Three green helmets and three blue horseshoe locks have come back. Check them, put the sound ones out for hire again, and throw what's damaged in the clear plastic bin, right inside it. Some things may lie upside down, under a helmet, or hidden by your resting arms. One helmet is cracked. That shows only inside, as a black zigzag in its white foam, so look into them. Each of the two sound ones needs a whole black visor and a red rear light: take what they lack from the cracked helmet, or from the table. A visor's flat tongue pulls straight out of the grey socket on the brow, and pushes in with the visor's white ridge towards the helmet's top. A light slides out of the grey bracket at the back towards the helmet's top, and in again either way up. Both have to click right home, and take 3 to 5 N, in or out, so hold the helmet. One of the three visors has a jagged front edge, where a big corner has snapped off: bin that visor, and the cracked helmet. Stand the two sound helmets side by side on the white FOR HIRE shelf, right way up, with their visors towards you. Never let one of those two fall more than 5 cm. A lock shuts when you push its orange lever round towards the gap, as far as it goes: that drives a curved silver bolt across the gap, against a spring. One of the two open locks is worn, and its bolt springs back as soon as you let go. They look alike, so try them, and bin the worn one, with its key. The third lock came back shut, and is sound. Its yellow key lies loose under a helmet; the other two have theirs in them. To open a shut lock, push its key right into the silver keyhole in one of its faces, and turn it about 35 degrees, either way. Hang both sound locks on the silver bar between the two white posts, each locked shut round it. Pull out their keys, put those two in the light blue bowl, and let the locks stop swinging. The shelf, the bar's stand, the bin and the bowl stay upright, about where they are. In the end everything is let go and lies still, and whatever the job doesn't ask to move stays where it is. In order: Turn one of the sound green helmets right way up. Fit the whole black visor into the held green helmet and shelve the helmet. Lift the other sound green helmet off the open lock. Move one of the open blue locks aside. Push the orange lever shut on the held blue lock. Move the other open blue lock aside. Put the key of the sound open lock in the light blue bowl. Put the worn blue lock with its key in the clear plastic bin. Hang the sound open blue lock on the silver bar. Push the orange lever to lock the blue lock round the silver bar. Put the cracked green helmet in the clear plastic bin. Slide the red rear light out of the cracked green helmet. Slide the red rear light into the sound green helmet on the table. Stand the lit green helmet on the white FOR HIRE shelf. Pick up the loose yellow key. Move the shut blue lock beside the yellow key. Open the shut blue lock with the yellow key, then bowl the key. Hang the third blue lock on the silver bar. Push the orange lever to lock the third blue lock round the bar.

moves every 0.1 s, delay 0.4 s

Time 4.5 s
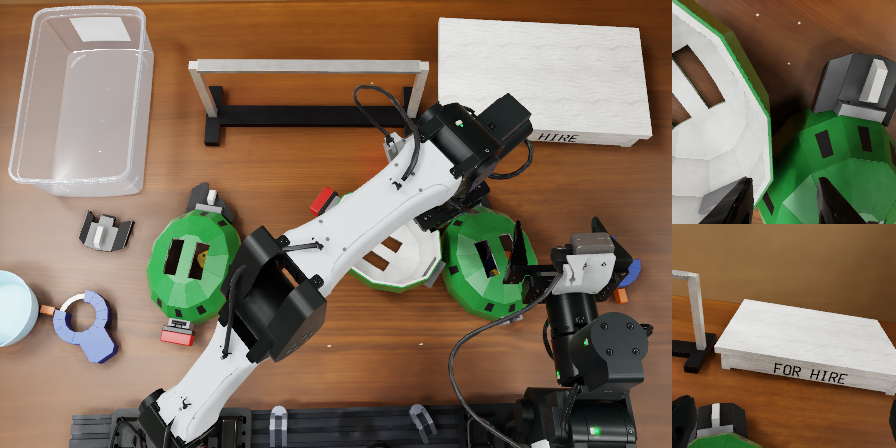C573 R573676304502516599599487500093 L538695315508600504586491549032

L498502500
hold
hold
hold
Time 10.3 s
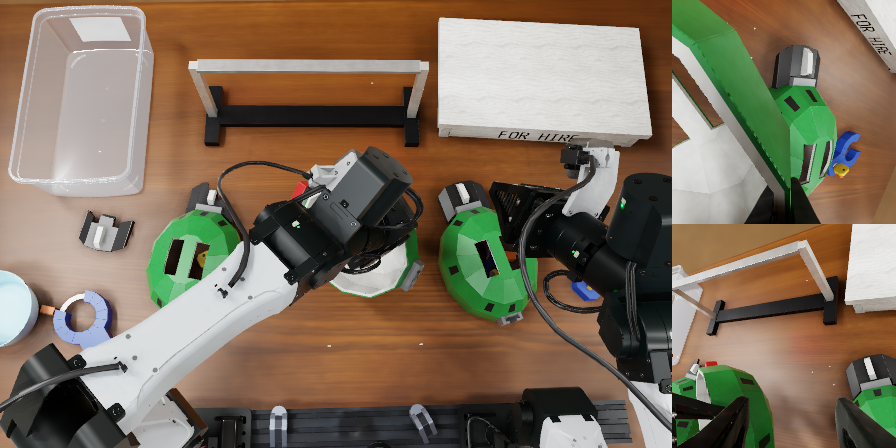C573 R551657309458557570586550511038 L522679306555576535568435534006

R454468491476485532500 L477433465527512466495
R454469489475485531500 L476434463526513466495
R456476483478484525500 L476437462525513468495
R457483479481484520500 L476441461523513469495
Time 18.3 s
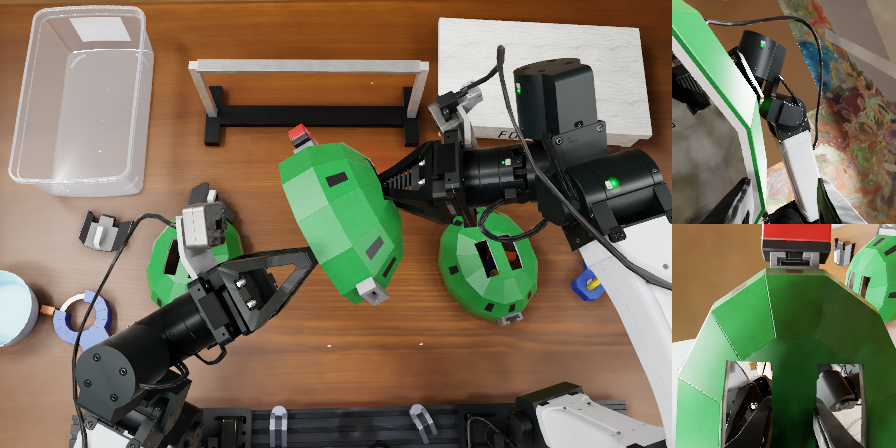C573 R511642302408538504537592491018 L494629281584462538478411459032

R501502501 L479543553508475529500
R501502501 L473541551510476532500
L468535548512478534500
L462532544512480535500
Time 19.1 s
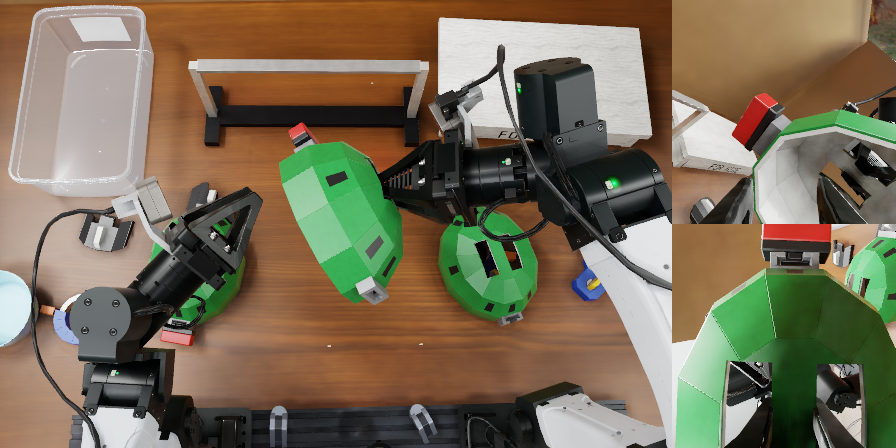C573 R511642302408538505538592491018 L476650306567489573539422452032

L448537522504491535500
L446536516503493535500
L446538512502495534500
L445538507501497533500
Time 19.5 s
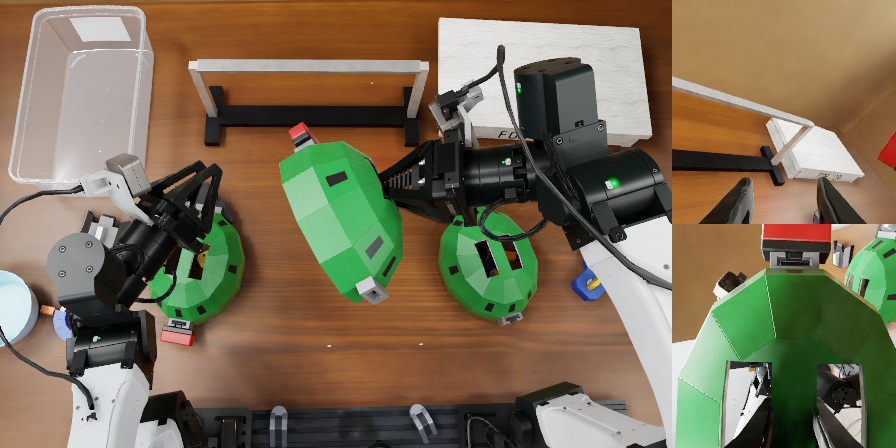C573 R511642302408538505538592492018 L460663319552508585572442462032

L445539503500498531500
L445540496499500530500
L446540492498501529500
L449540487498502527500
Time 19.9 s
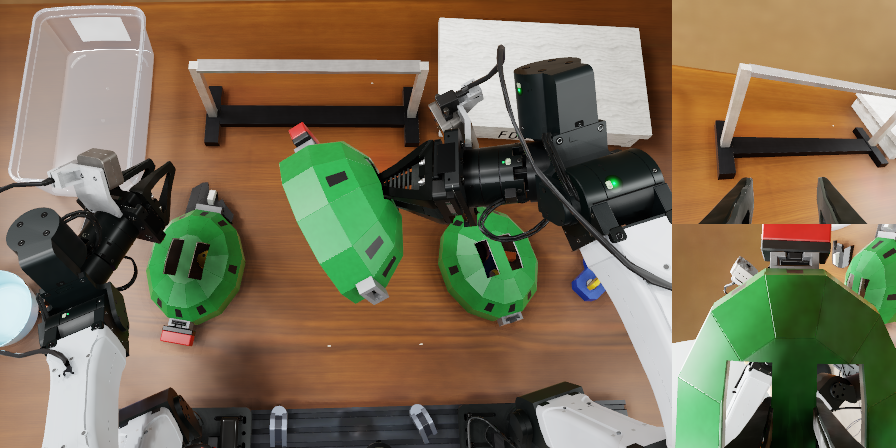C573 R511642302408538505538592492018 L443674325538523590589464472032

L450540483498504526500
L460541482496504521500
L468540483495505516500
L483531488496505510500
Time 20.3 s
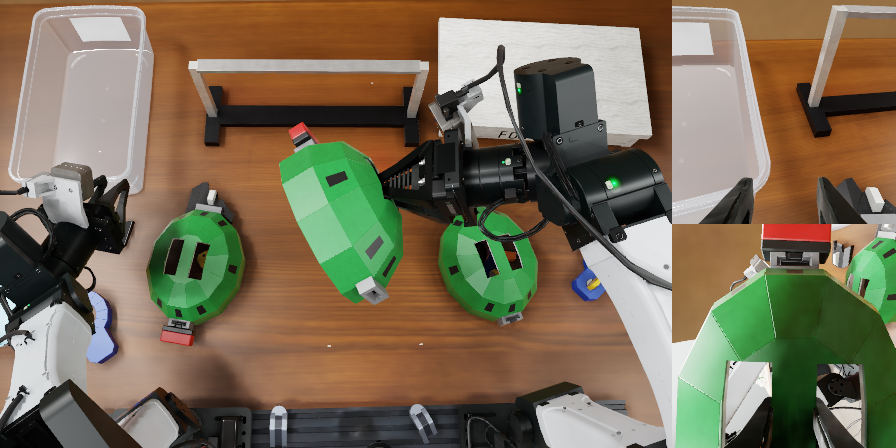C573 R511642302408538505538592492018 L420689324522538590597492479032

L492523492497504505500
L500512496499503502500
L501507497
L501504498
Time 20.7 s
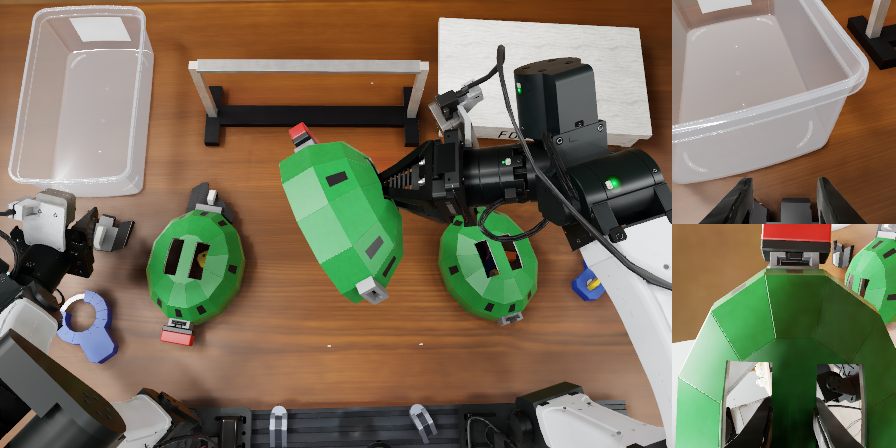C573 R511642302408538505538592492018 L406703319514548586597509479032

L501504498
L501504498
L502505497
L502503498
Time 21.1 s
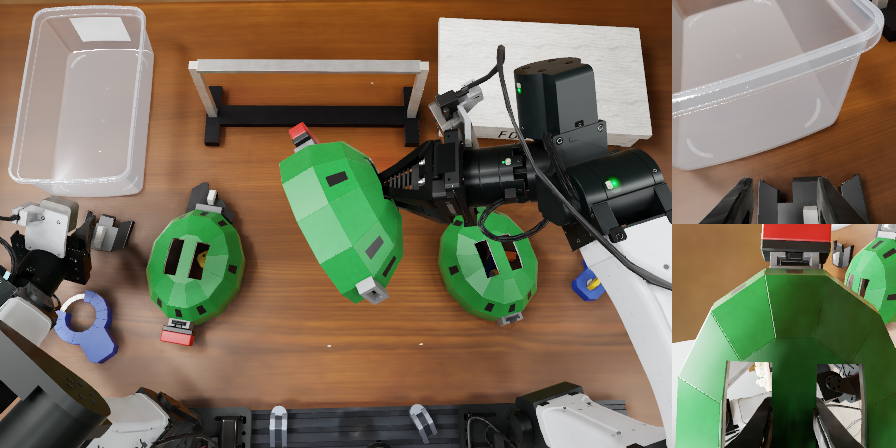C573 R511642302408538505538592492018 L405706318515550585596513476032

L503502498
L503502499
L502502499
L502502499
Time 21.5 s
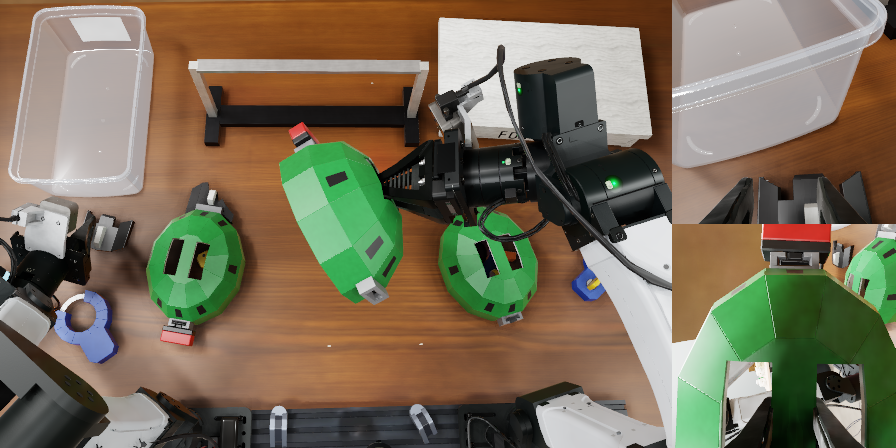C573 R511642302408538505538592492018 L404706318515550585596513476032

L501501499
L501501499
L501502499
L501502499
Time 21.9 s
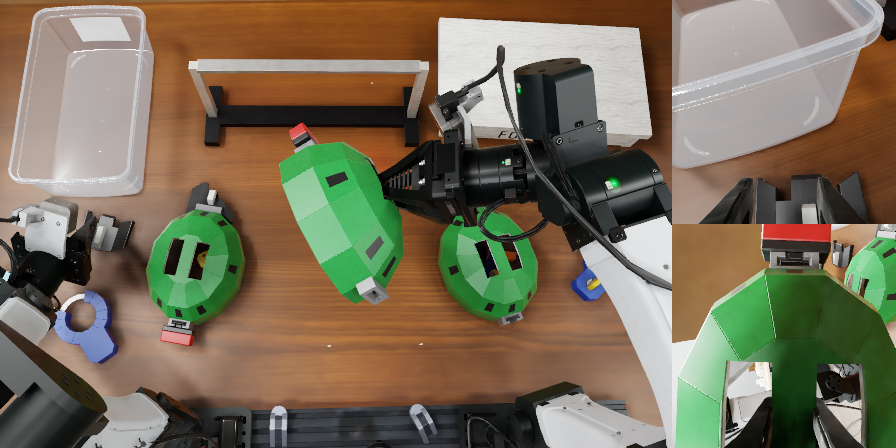C573 R511642302408539505538592491018 L405707317516550585596512476032

L501502499
L501502499
L501501499
L501501499
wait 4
L501503499499500499500
L502506498498499498500
L504514496496499496500
L504520494494499495500
L503524494492498495500
L501525494492498495500
L500522494492497496500
L499518495493498497500
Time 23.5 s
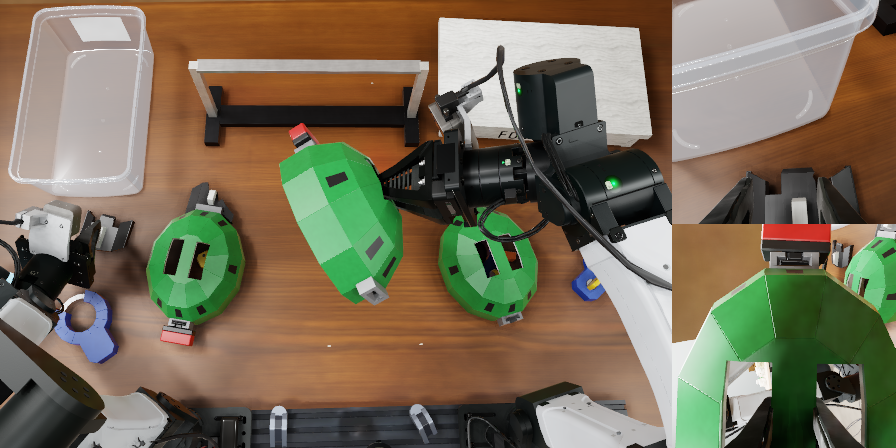C573 R511642302408539505538592491018 L406709316517551584597508475032

L498510497495498499500
L498506498497498500500
L497503499
L498503499
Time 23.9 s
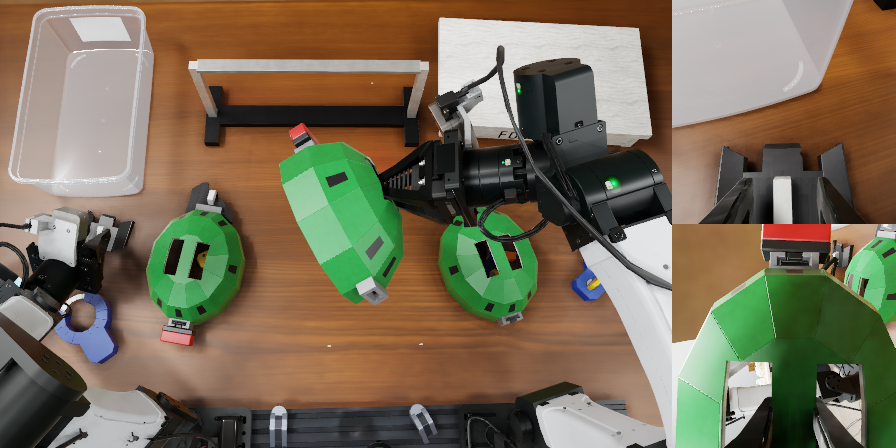C573 R511642302408539505538592491018 L407716315519556581597501476032

L498503499
L498503499
L498502500
hold
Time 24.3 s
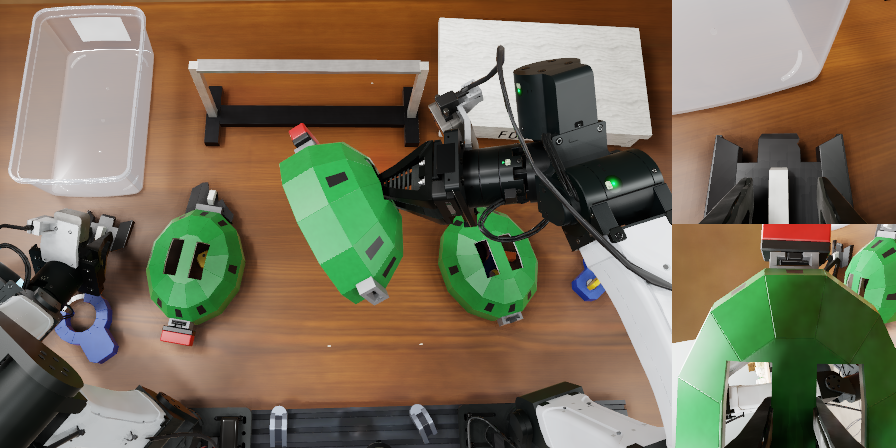C573 R511642302408539505538592491018 L407717314520557580597500476032

hold
hold
hold
hold
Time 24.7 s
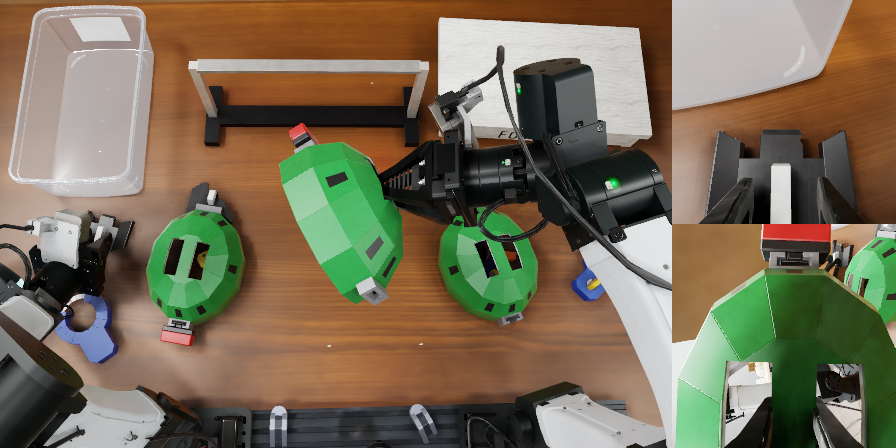C573 R511642302408539505538592491018 L407718314518558579597500477032

R496506503500502497490 L500499500500501500467
R493512507500505494490 L500499500500501500467
R486527516498513486490 L500499501500501500490
R480540522496519480490 L500499501500500500492
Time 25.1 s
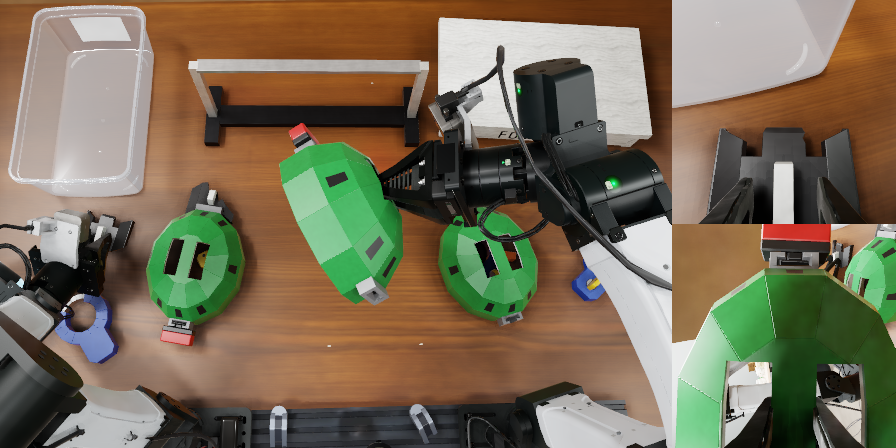C573 R511642302408539505538592491018 L406718314518558579598500478032

R477551529494526475490 L500499501500500500492
R478559537493531472490 L500499501500500500492
R480566544493534470490
R482567547494536469490
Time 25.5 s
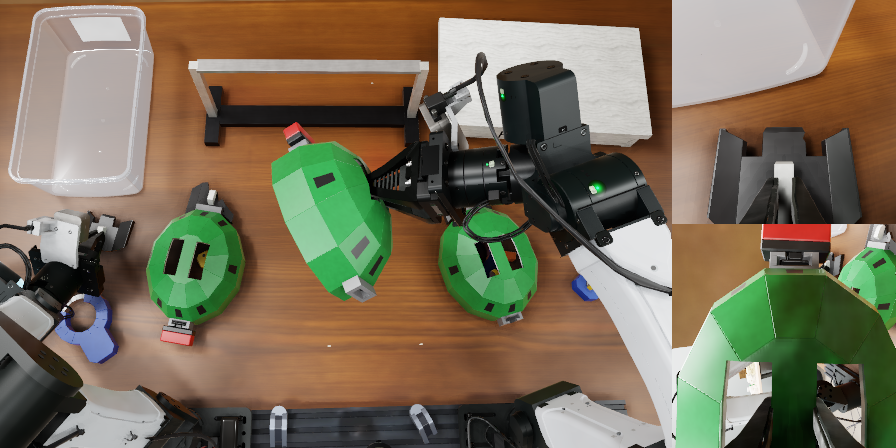C573 R507646303411544508544590493018 L407718314518558579598500478009

R483561548498537469490 L499495501502501501492
R482549550502536470490 L498490502503501502492
R483540550505535472490 L501477503505502505492
R484537549506534473490 L503464503507503508492
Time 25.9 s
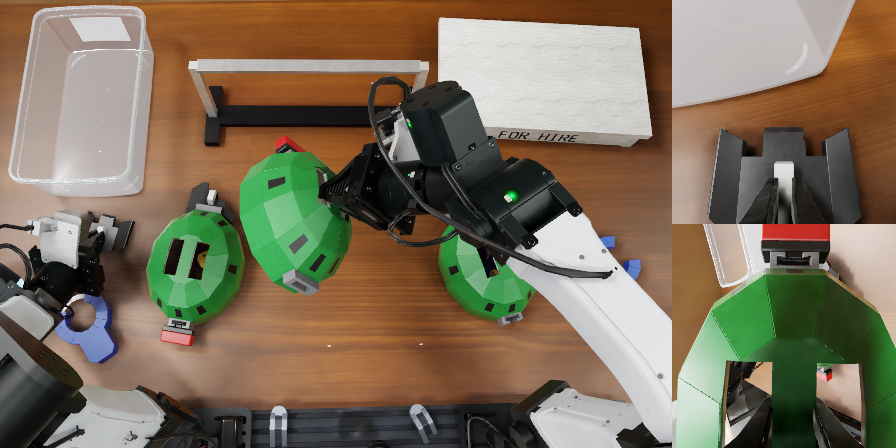C573 R497664308429567520563574476018 L407718314518558579598500478009

R490527542507529479490 L513449500507506511492
R495517536509524484490 L524443495506508513492
R501502528509518490490 L535442493504511516492
R502494523510513494490 L541445491503512518492
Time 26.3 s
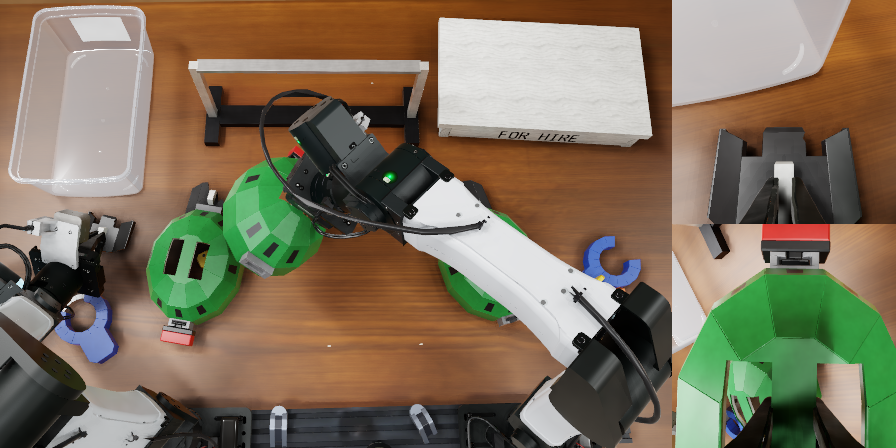C573 R488684317460588528575548455018 L407716314518558579598500478009

R503492519509509496490 L547453489501513519492
R503494516508507496490 L548458489501513521492
R502495515507506497490 L549465486501513522492
R502495514507506497490 L548472483501512522492
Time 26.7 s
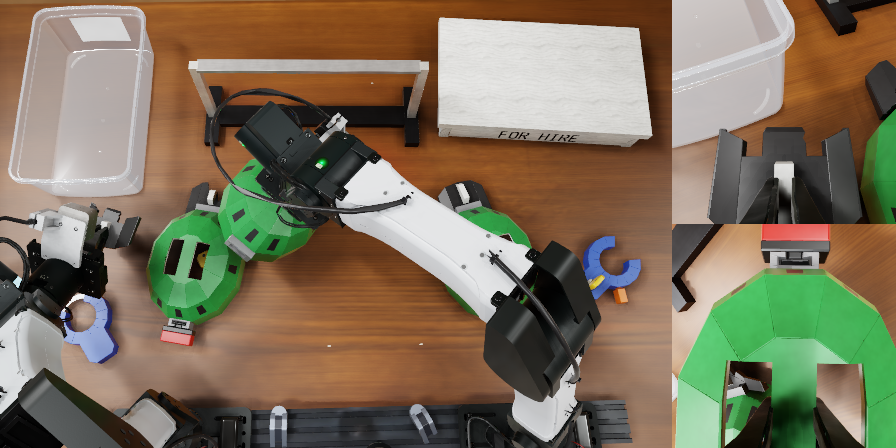C573 R485692322479592533573537442018 L417700310520559578595508470009

R502496512506505497490 L546481478501510521492
R503498509505504497490 L544488475500508519492
R503499506503502497490 L534495481500504516492
R503500504502501498490 L525501490500499512492
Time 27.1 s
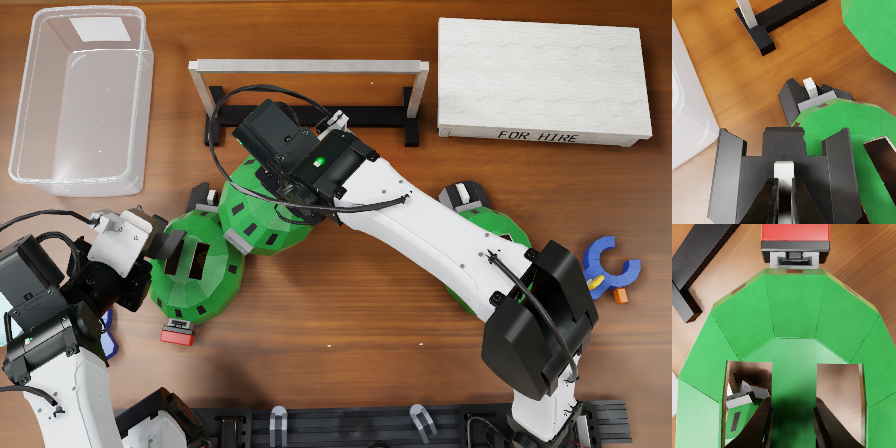C573 R485691324481592536571538441018 L438690304524565572585522452009

R501500502 L510504501500494508492
L502505508500491505492
L495503509501491503492
L495504506501494502492
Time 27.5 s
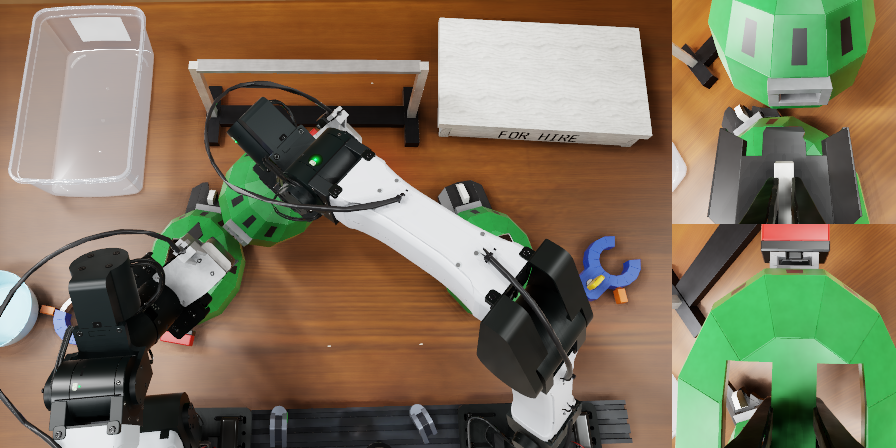C573 R486691326484590540570539440018 L457686295527569568568536436008

L495501503502496501492
L497501502502497501492
L498501502
L499501502
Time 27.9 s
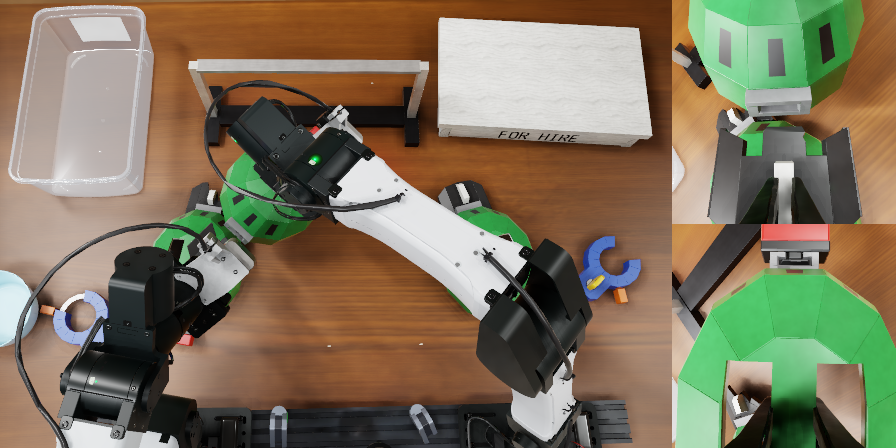C573 R486691327485590541570539440018 L460687296521571567568539438008

hold
hold
hold
hold
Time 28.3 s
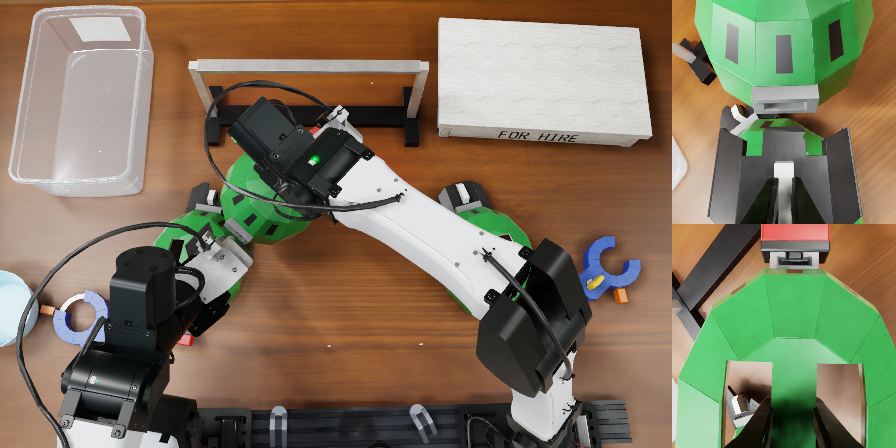C573 R486691327485590541570539440018 L460687296519571568569540440008

hold
hold
hold
L501501501499500500492
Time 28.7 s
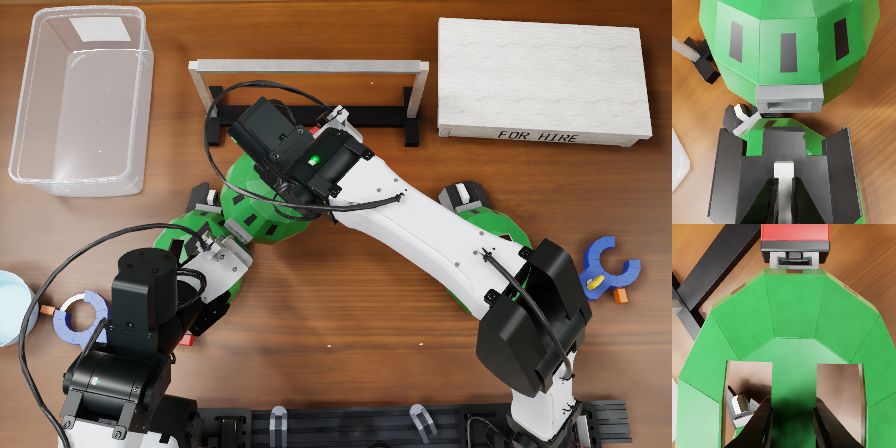C573 R486691327485590541570539440018 L459687296518570569570540441008

L502501501498500500492
L503502503496499500492
L504503505494498500492
L504500506495498500492
L503494507
L502488507
L501485507503499499492
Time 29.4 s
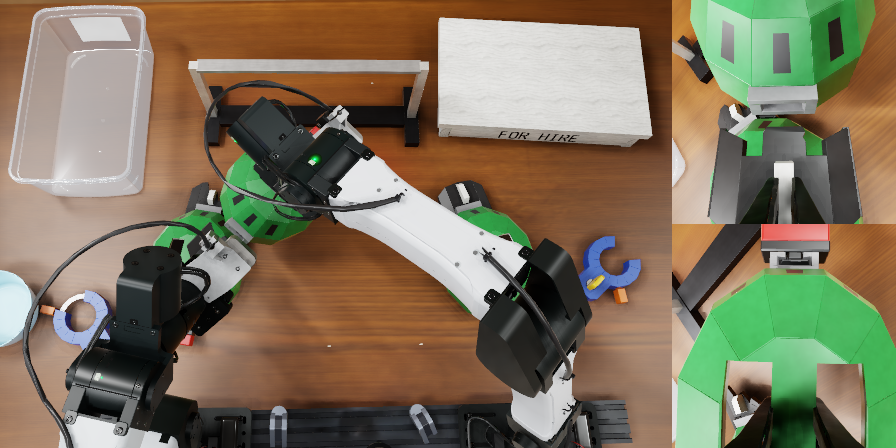C573 R486691327485590541570539440018 L460689296518572567569539439008

L501485507503499499492
L501485507503499499492
L501486507
L501489505
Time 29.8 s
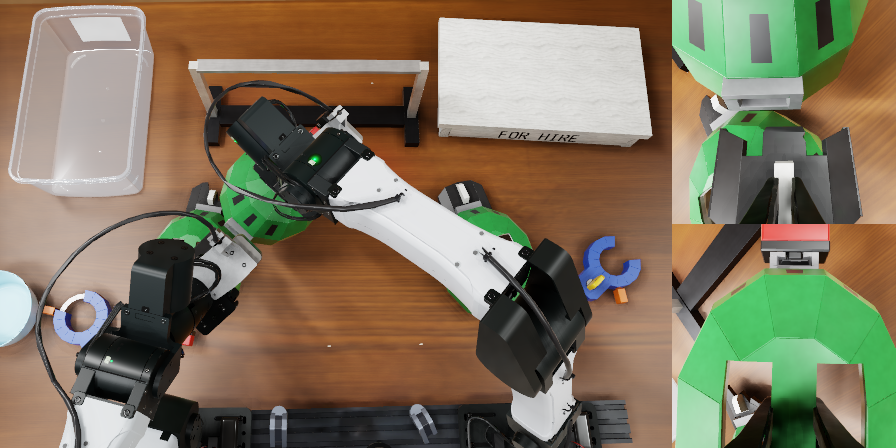C573 R486691327485590541570539440018 L461692296517576563570536438008

L500494502
L500498501
hold
hold
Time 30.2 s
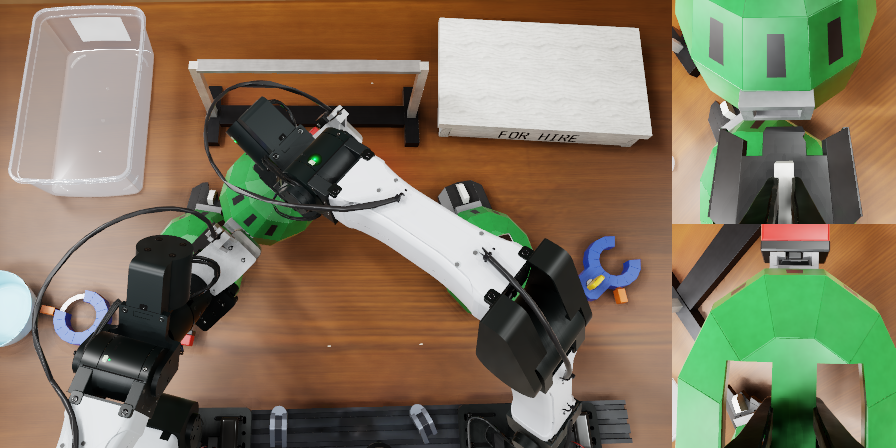C573 R486691327485590540570539440018 L461689298517575564571536439008

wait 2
L501500501
L501500502
L502500503
L503500504501501500492
L503500505
L502500504
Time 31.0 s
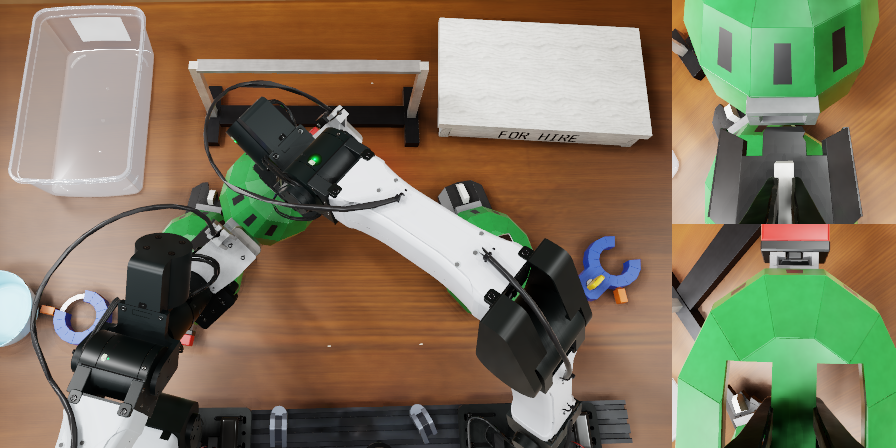C573 R486691327485590540570539440018 L461688298517574565571536439009

L502501502
hold
hold
L501499502
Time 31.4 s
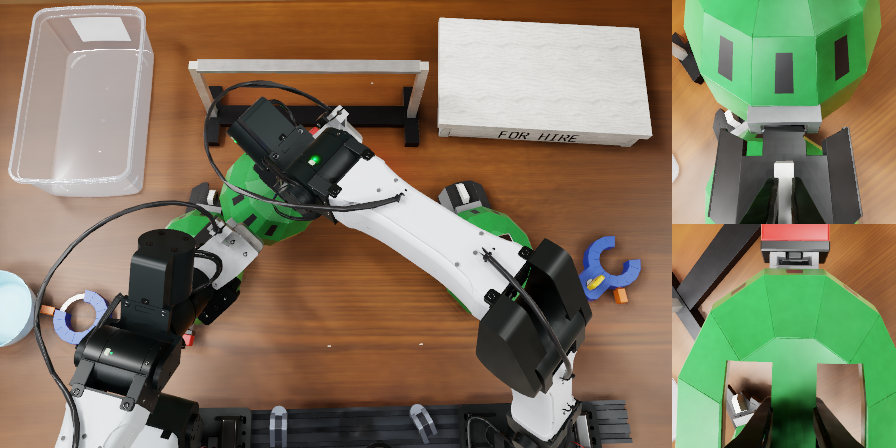C573 R486691327485590540570539440018 L462688300517574565570537439009

R499500499 L502500503
R498500497499499501490 L504500505
R496500496 L506500506
R494499493498498502490 L507499507
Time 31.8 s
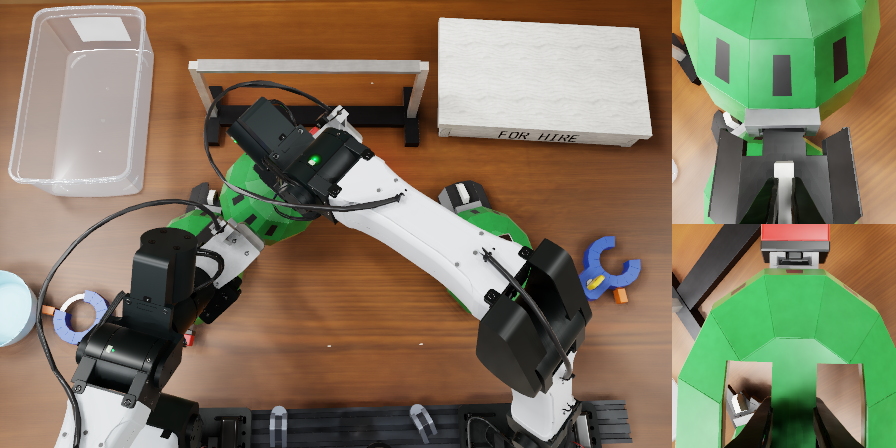C573 R486691327485590540570539440018 L462689300517574565570537439009

R491499491497497503490 L507498506
R487498487496496505490 L507497505501500498492
R483498482495494506490 L507496504501501497492
R479497478493493508490 L507495503502502496492
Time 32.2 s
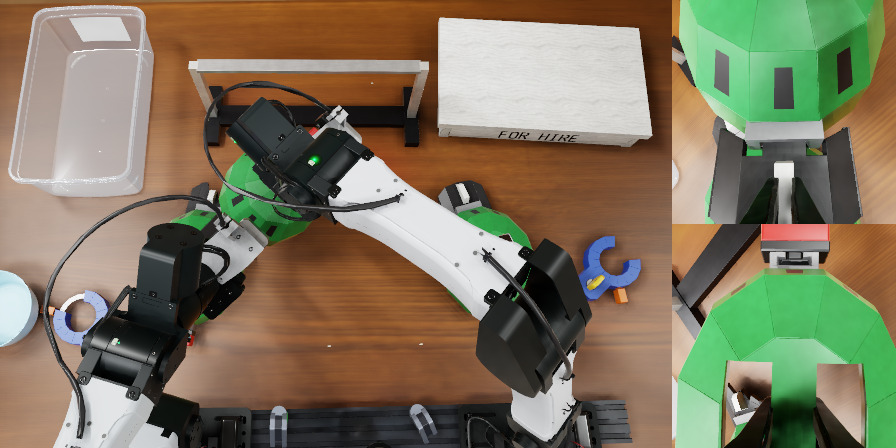C573 R486691326485590540570538440018 L463689301516575565570537439009

R475497474492491509490 L509494503502503496492
R473496472491491510490 L509494503502503496492
R472496470491490510490 L510494503502504496492
R472496471491490510490 L510494503502504496492
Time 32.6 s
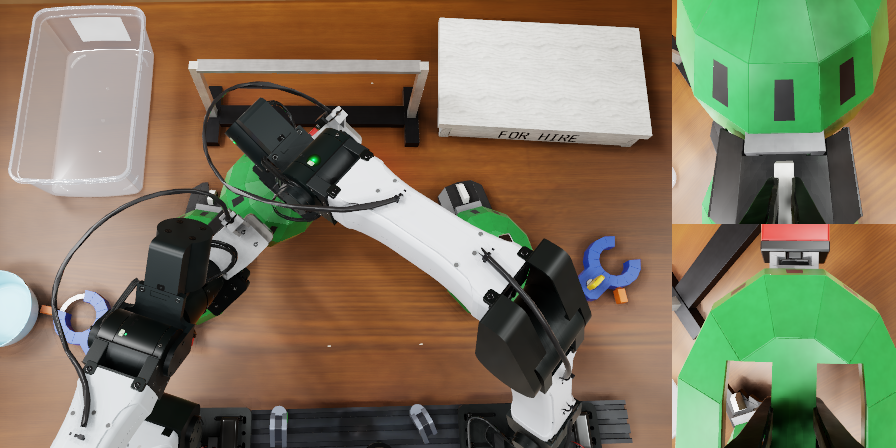C573 R486691326485590540571538440018 L464690302516575564570537439009

R472496471491490510490 L510494503502504496492
R472496471491490510490 L510494503502504496492
R472496471491490510490 L510494503502504496492
R476497474492492509490 L508495503502503497492
R479497478493493508490 L507495502502503497492
R488498487496496505490 L504497501501502499492
R496499495498499502490 L501499500500501500492
R499499499500500501490 L500500500500500500492
R502499502501501500490 L499500500
R501499502
R501500501
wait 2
L499500500500500500526
L499500500500500500526
L499501499500500501517
L499502498
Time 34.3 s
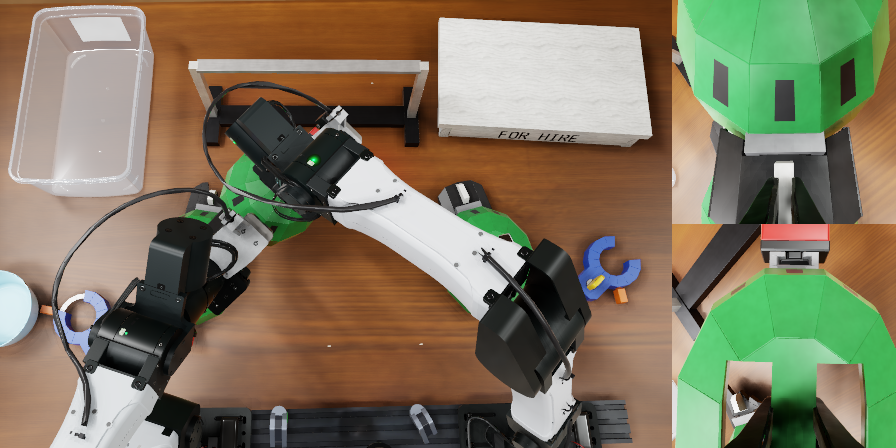C573 R486691326485590540571538440018 L464690303516575564571537440009

L499502498
L498502499
L498502499
L498502499
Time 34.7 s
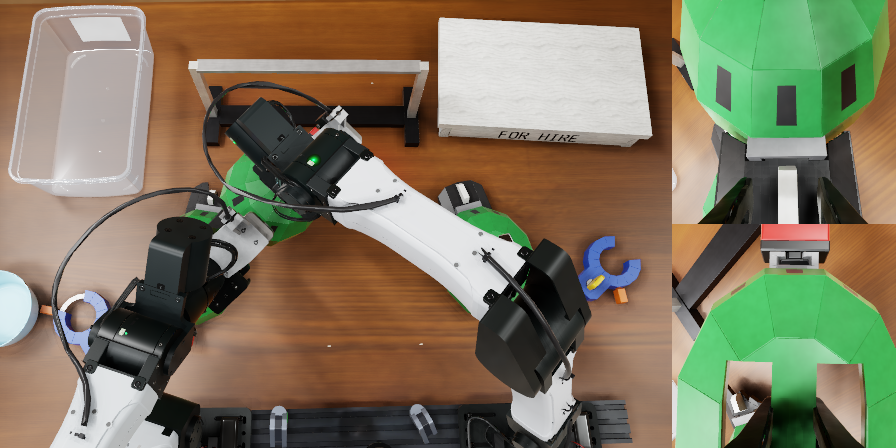C573 R486691326485590540570538440018 L465689303516575565571537440033

L498502499
L499502499
L500496497502500500500
L501491495504501499500
L502481491508502497500
L503475488511503496500
R509498499500499499490 L504478489510503497500
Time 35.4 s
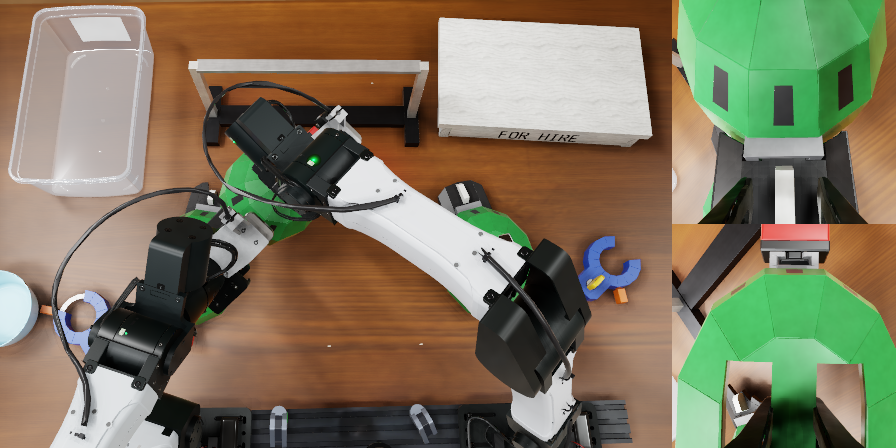C573 R486691327485590541570539440018 L465689303516574565571537440033

R517495498501498498490 L504485491507503498500
R536488496502495496490 L503495494502502499500
R553476498504493495490 L501501496
R566467503507491495490 L501503498
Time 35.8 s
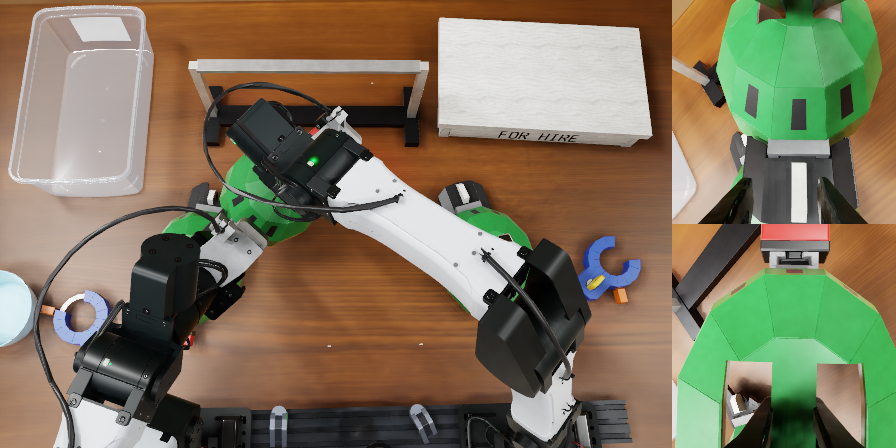C573 R486691326486590540571538440018 L465681301520565573571542444033

R569467506507488494490 L501503498
R570474509506486492490 L501503498
R568481512505485491490 L501503499
R567486515504484490490 L501503499
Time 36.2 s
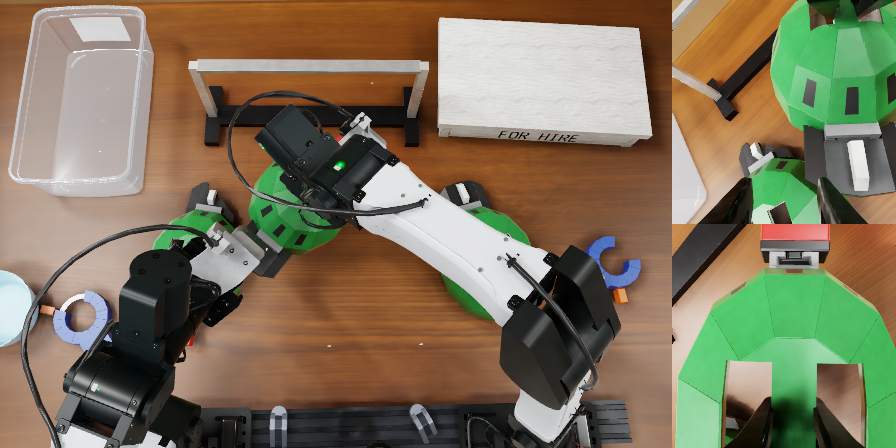C573 R498692324490592539575533442018 L465677299522561576571543445033

R564487518504483490490 L501502499
R562488523504483491490 L501502499
R560488525504482491490
R559490528503482491490
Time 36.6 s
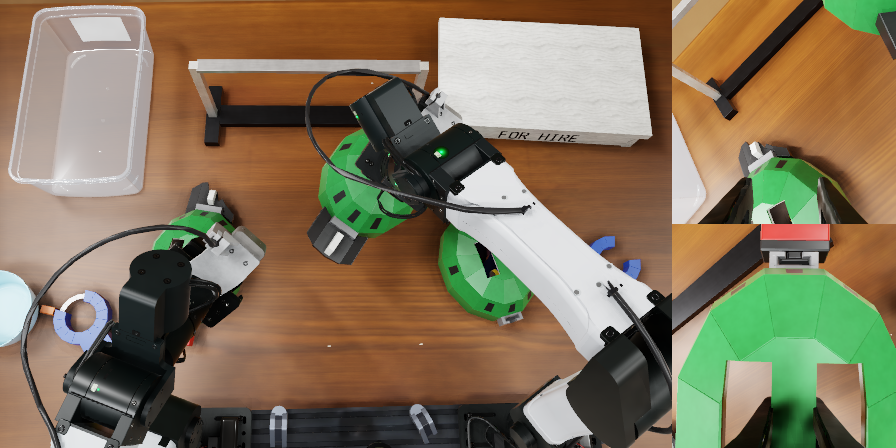C573 R524685329495590544581529449018 L465677299522561576571543445033

R557490530504482491490
R554489536505482492490
R552489543505482492490
R551492546504482492490
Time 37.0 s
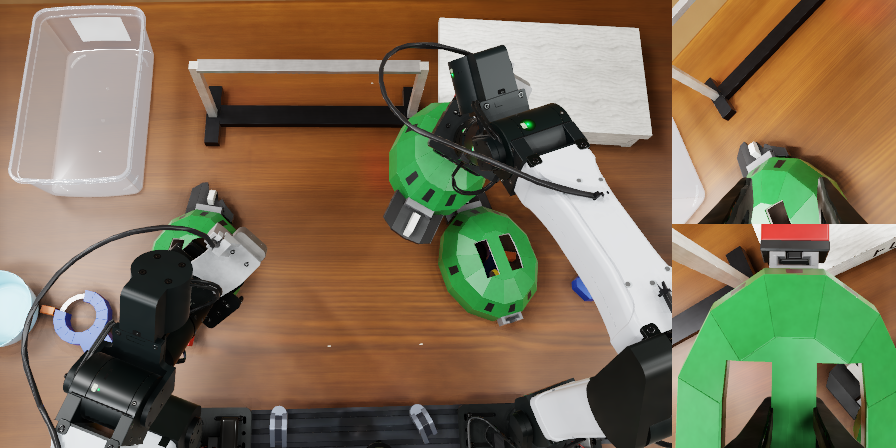C573 R548683337500589545588522457018 L466678299523561576571543444033

R551493547504482493490
R550493548505482493490
R550493549505483493490
R550493550505483493490
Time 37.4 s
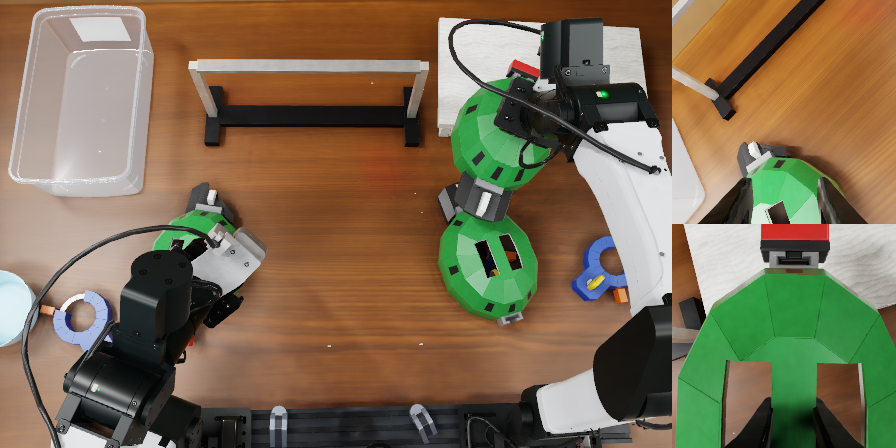C573 R570682347504588547593514466018 L466678299523561576571543444033

R550494550505484493490
R546498545504485494490
R542500542504485495490
R527507531502487498490
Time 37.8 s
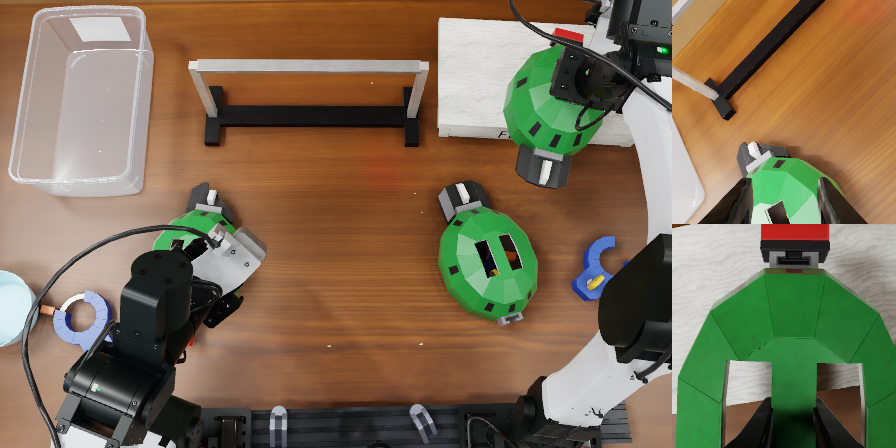C573 R591683361507587550597506476018 L466678299523561576571543444033

R514511523501490500490
R502515513499492502490
R496516511499493503490
R495512508499495503490
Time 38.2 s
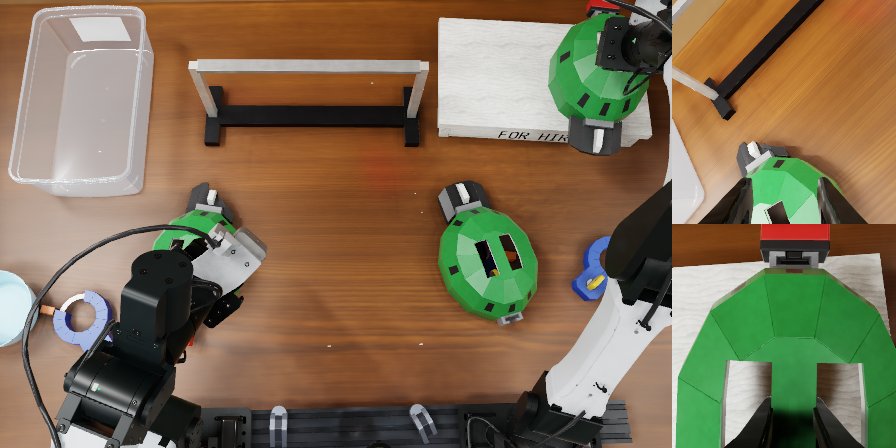C573 R609684375509585552599499486018 L466678299523561576571543444033

R495507507500496503490
R495501507501497503490
R496501507501497503490
R496500506502497503490
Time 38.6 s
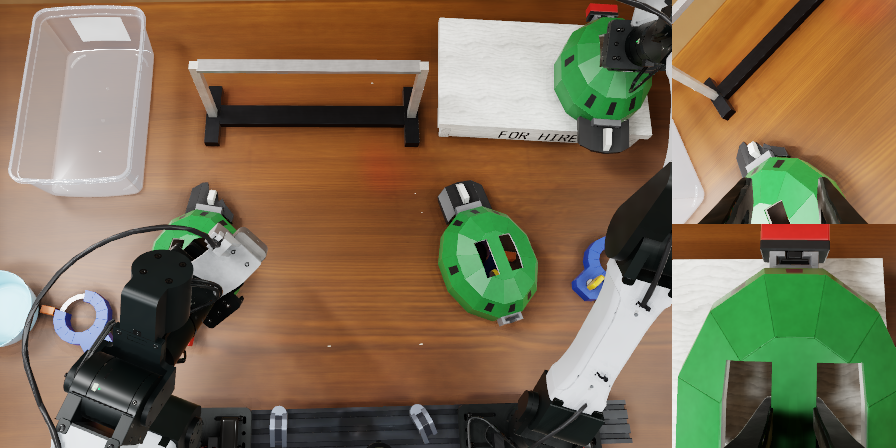C573 R612691378507587549599497490018 L466678299523561576571543444033

R495500506502497503490
R495500506502497503490
R495500506502497503490
R496500506502497503490
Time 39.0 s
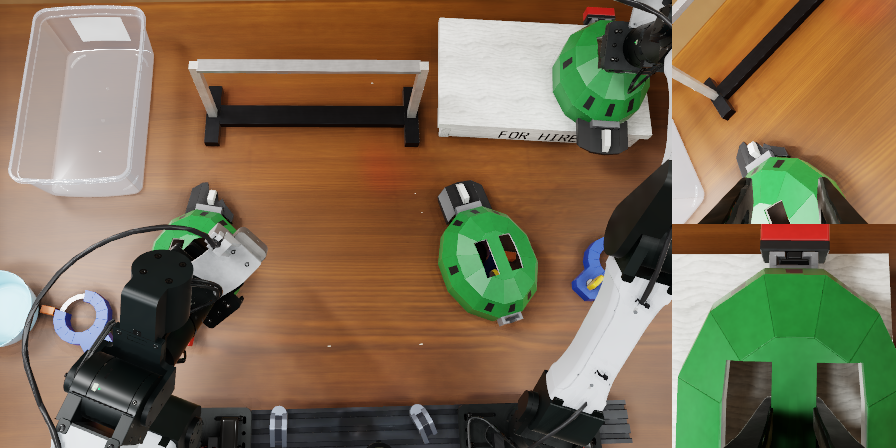C573 R612692378506588548600498491018 L466678299523561576571543444033

R497500505501498503490
R498500503
hold
hold
hold
